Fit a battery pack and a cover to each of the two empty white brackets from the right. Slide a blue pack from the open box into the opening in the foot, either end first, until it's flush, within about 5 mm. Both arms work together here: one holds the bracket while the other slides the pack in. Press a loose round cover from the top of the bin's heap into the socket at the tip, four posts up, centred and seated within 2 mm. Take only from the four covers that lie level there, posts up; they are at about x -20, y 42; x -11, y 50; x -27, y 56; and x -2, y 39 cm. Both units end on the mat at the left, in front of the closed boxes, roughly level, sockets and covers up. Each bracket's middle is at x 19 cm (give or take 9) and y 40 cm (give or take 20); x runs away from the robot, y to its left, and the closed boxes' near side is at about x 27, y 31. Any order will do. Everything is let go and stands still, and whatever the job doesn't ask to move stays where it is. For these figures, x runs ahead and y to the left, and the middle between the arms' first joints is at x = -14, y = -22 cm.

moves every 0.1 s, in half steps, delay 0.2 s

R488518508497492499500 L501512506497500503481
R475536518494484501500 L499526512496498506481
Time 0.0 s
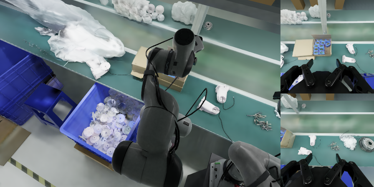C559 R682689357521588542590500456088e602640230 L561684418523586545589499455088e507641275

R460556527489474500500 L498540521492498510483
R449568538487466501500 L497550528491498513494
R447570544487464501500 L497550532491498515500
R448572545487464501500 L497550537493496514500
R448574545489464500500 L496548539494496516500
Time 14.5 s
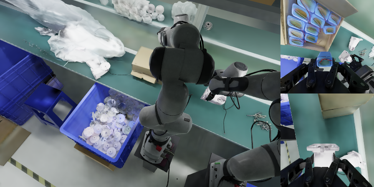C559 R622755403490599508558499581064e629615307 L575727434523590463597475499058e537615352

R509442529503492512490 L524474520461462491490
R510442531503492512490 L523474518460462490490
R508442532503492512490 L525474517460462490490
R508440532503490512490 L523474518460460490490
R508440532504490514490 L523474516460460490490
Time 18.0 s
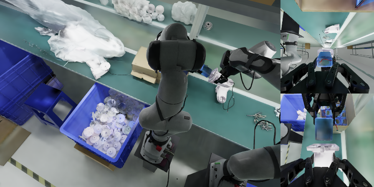C559 R626726417469594515544500590064e633614300 L604716428587526457544500590058e535620368

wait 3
L504498498498498496490
L509494496499496492490
L511494495499496492490
L512496492499498494490
L514498492
L513498494
L509498496
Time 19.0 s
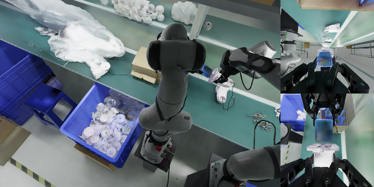C559 R626726418469594515544500590064e633614300 L605716427588524458543501590058e535620367

L505498498
L504498498
hold
hold
hold
hold
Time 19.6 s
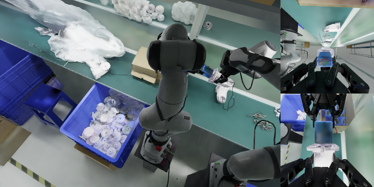C559 R626726418469594515544500590064e633614300 L606715427588523458543500590058e535620367

hold
hold
hold
hold
hold
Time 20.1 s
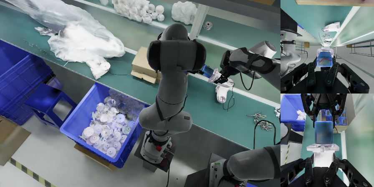C559 R626726417469594515544500590064e633614299 L606715426588523459543499590058e535620367

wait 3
L503500501
L506498499499500498490
L512500497
L515502495
L513504494
L513504494
L515504493
L516506493
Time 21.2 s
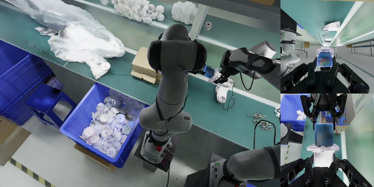C559 R626726417469594515544500590064e633614299 L608715426588522459543499590058e536620367

L518506492
L518506492
L516504493
L515504493
L515504493
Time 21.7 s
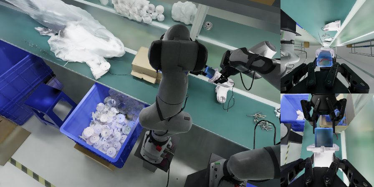C559 R626726417469594516545500590064e633614299 L612716424588522458543499590058e537620367

L516504493
L518504492
L518504492
L518504492
L518504492
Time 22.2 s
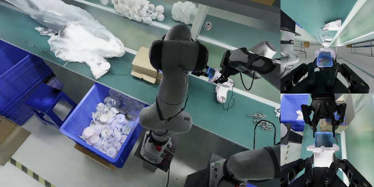C559 R626726417469594516545500590064e633614299 L614717423588522458543499590058e537620367

L518504492
L518504492
L516502493
L511502495
L505500498
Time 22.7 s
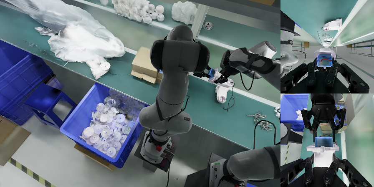C559 R626726417469594516545500590064e633614299 L617718421588522458543499590058e538620367

hold
hold
hold
L500498500502500499514
L500498500502500499512
L500498500500500500512
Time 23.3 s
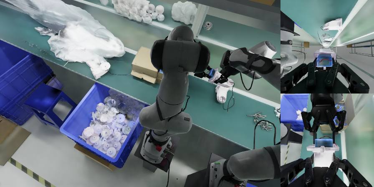C559 R626726417469594516545500590064e633614299 L618719421588522458543499590058e538620366

L497500499500500500506
R500496504 L491504500
R501494506 L484504503
R501494506 L481504506
R501494506 L477502508
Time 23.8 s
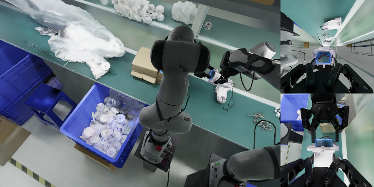C559 R625727417469594515545500590064e633614299 L618717421588522459542498591070e538619366

R501494506 L475500507
R501494506 L472498506
R502496504 L471498504
L474498501
L477498497498506501460
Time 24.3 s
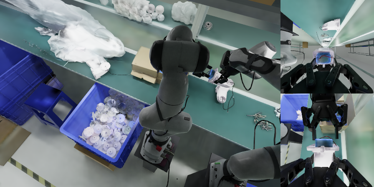C559 R626726417469594516545500590064e633614299 L616717423589522461540498592070e537619366

L482500495498508501460
L484500494498508501460
L487502495498508501460
R497502497 L488502499499506503460
L490502498498506501464
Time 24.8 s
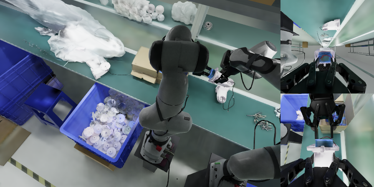C559 R626726418469594516545500589064e633614299 L614717423589522461540498591037e537619365

L491502500498504501474
L496502502498504501484
L499504503498502501494
L502504504
L503504503
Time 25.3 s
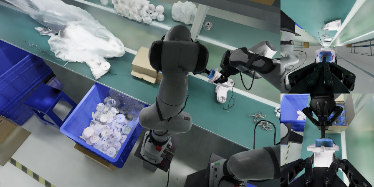C559 R626726417469594515544500590064e633614299 L613717423588522459542498591000e537619366

L503504501
hold
hold
hold
hold
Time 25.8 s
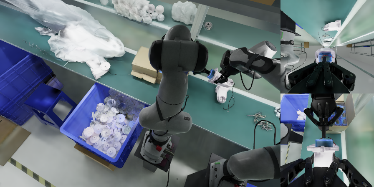C559 R625726417469594515544500590064e633614299 L613717423588522459543499590000e537620367

L507500497
L513502494
L516504493
L520504491
L520506491
L523508492
L524510494
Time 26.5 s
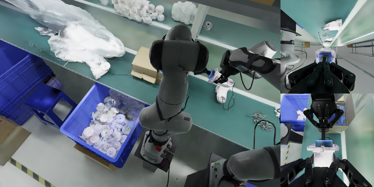C559 R625726417469594515544500590064e633614299 L614717422588522457544499590000e537620367

L525512493
L528512494502494499500
L525512497502492499500
L520512500503492501500
L516510501503492501500
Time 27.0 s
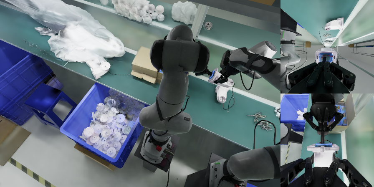C559 R625726417469594515544500590064e633614299 L617718420587522455546499589000e538620367

L512510501503492501500
L512510501503492501500
L512510501503492501500
L511508500503494501500
L507506497
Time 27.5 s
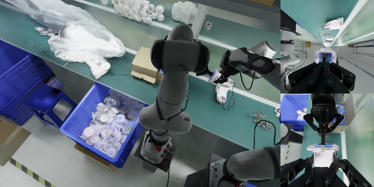C559 R625726417469594515544500590064e633614299 L618718421587522457545500590000e538620367

L503502497
hold
L499496498
L499496498
L499496498
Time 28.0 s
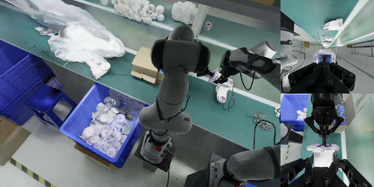C559 R626726417469594515544500590064e633614300 L619719421588522458543499590000e539620367

hold
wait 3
L478494510
L457488522
L429484532500500500540
L406480536500500500540
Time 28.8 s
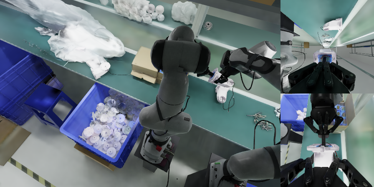C559 R626726417469594515544500590064e633614300 L619719421588523459543498590000e538620366

L396478536499502503540
L391484532501504506540
L391490525500504511540
L395494519500504515540
R495502498499498498490 L393498516499502518540
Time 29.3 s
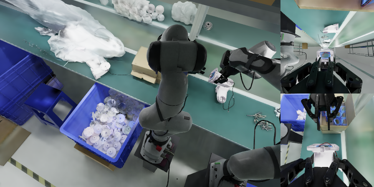C559 R625726417469594515544500590064e633614300 L602717427589526463539497592041e534619365

R485504496499496498490 L392498514498502519538
R480506494499494498490 L392500514498500519529
R467510491499490498490 L392500514498500519519
R459514488500488496490 L389502513496500520510
R455518483500486496490 L391502512497500521500
